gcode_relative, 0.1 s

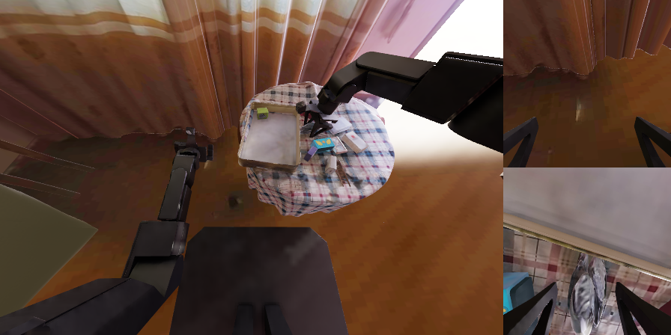R 618 -198 21, -4 21 -98, 98 17 0, 59. L 616 265 -82, 86 8 -51, 1 -99 -14, 99. Base. Camera 219 28 418, 50 0 -87, 0 -100 0

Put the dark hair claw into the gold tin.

T1 G91 G1 X0.0 Y0.0 Z0.0 A0.0 B0.0 C0.0 S57.5
